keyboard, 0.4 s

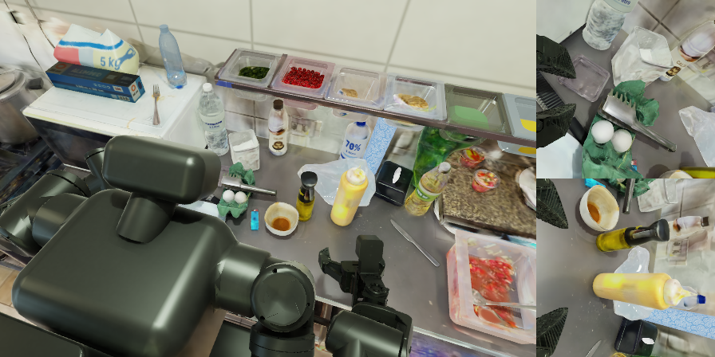R 212 769 371, 2 58 81, 100 1 -3, 95. L -234 817 655, 44 72 53, 35 41 -84, 35. Camera 959, 0 78 62, 100 0 0

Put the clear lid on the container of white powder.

L> d10 f27 w24 k1 e11 j14 x9
